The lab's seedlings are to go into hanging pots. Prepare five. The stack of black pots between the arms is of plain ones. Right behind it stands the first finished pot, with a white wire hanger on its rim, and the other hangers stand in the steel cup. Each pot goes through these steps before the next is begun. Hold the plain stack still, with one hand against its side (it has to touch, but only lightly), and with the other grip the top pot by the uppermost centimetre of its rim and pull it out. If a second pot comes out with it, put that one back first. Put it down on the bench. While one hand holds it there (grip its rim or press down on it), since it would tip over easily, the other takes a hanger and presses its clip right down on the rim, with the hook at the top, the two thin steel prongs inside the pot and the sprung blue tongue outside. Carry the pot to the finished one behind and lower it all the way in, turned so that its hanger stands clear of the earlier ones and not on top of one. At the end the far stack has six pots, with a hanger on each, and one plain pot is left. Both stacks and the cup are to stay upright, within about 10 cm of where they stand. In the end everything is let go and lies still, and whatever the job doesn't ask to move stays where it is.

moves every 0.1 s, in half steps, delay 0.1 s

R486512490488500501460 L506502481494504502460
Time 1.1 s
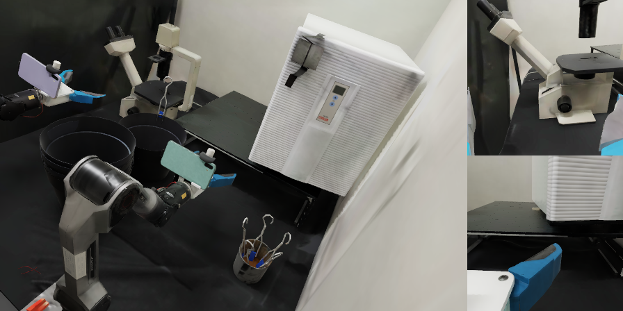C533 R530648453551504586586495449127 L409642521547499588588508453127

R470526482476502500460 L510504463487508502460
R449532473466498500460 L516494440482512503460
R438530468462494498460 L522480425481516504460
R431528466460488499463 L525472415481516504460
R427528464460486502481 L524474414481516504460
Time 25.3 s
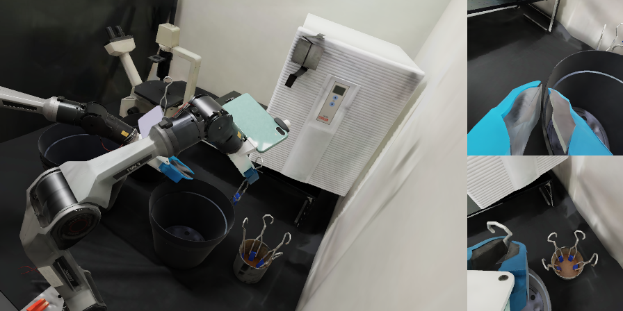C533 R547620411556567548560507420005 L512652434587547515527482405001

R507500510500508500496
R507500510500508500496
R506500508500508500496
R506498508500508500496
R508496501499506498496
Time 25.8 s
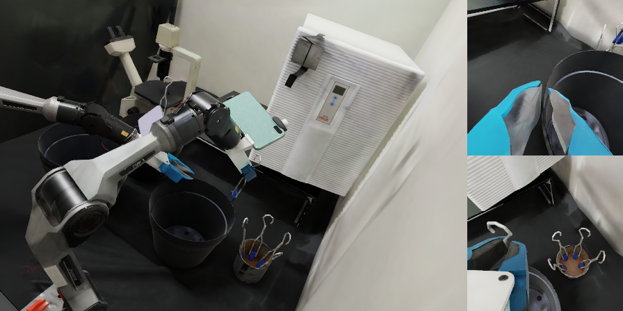C533 R546621415556568546556509418005 L512652434587547515527482405001

R509496496
R510496493
R510496493
R510496493
R511496492
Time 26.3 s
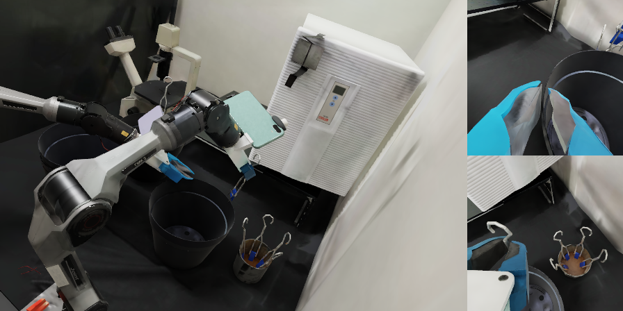C533 R546621415557569546555510417005 L512652434587547515527482405001

R508496494
R508496497
R504496499
hold
hold
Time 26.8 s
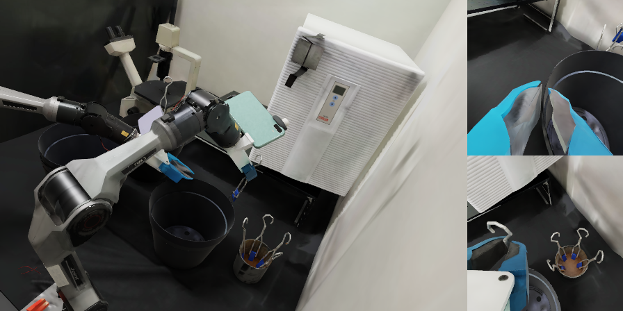C533 R547621414558568545554508417005 L512652434587547515527482405001

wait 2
R507512503498502501496
R512522503497502502496
R513526505495502503496
R513524508
R513520508498500504496
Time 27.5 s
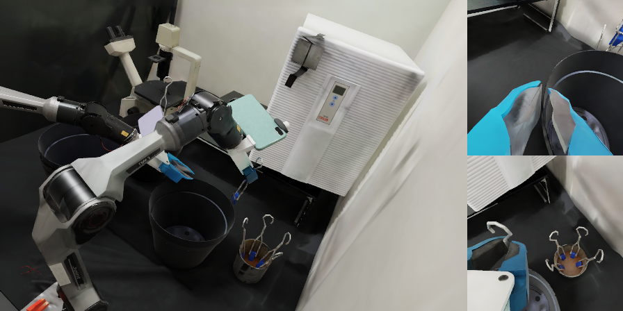C533 R548623415557570543554507416005 L512652434587547515527482405001

R512516506
R511512505498500501496
R509508506
R512508506498500501496
R513506508
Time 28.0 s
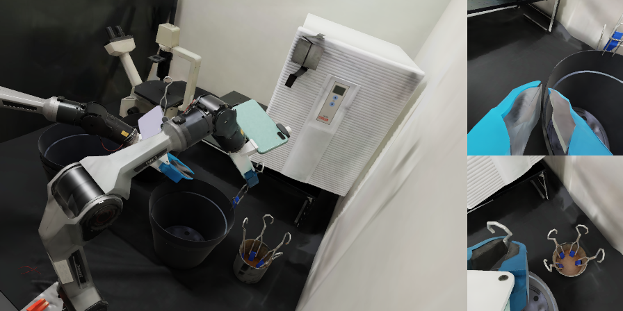C533 R550627416556572541553507415005 L512652434587547515527482405001

R511504505
R506500501
R504498499
R504498499
R504498499
R504498499
R503496500
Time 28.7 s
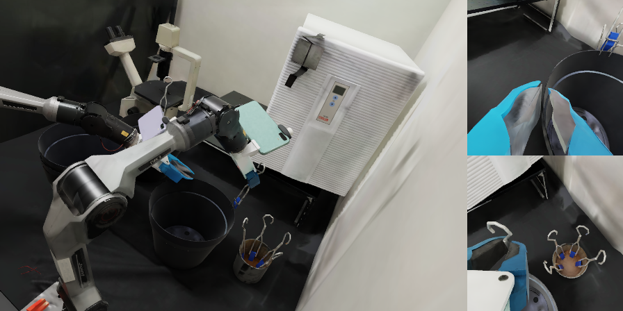C533 R551628416556573540553506415005 L512652434587547515527482405001

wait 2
R502504503501500502496
R502510503500500503496
R500522503496500505496
R496534501493500507496
R487550495491500509496
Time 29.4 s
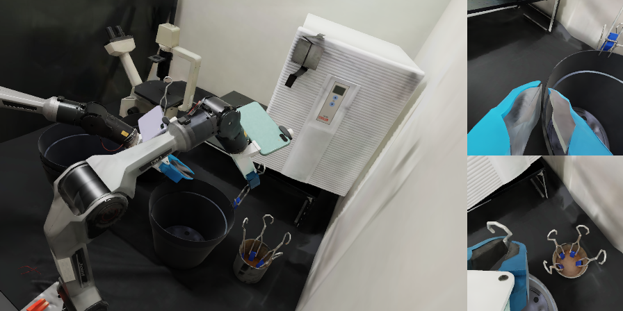C533 R551628416555573540552507415005 L512652434587547515527482405001

R481562491491500511496
R477568489489498513496
R475560486488500514496
R473568483486500515496
R469574481484500519496
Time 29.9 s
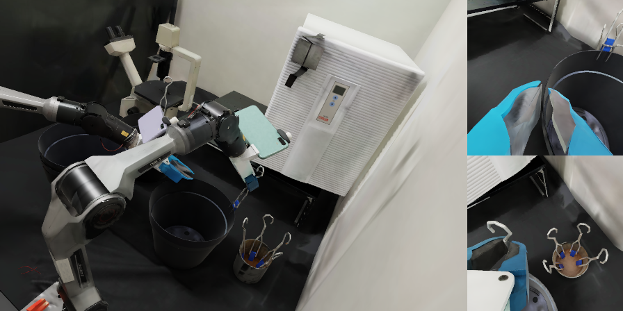C533 R551631416555573540553507415005 L512652434587547515527482405001

R468578479482500520496
R468574479484500519496
R469570481484500519496
R468572479482500520496
R465576476481500521496
